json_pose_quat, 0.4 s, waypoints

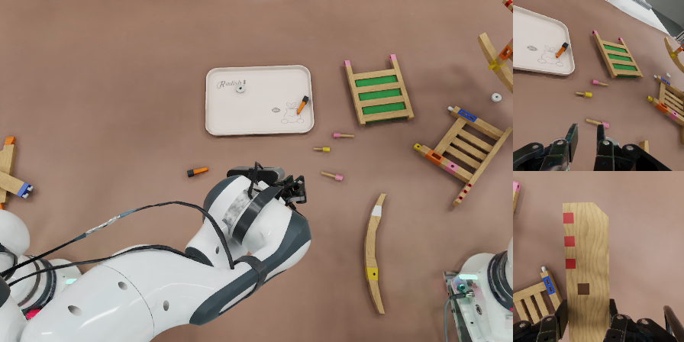R 552 -653 250, -3 -1 -100, 48 -88 0, 43. L 221 -67 145, 61 -53 -59, -23 -83 51, 21. Camera -82 7 1034, 35 2 -94, -1 -100 -2
{"right": {"position": [0.552, -0.653, 0.250], "rotation": [0.002, 0.969, 0.245, -0.016], "gripper": 0.043}, "left": {"position": [0.221, -0.067, 0.145], "rotation": [0.290, 0.892, -0.015, 0.347], "gripper": 0.021}}

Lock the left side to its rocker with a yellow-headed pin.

{"right": {"position": [0.586, -0.715, 0.243], "rotation": [0.001, 0.978, 0.209, -0.022], "gripper": 0.003}, "left": {"rotation": [0.289, 0.892, -0.015, 0.347]}}
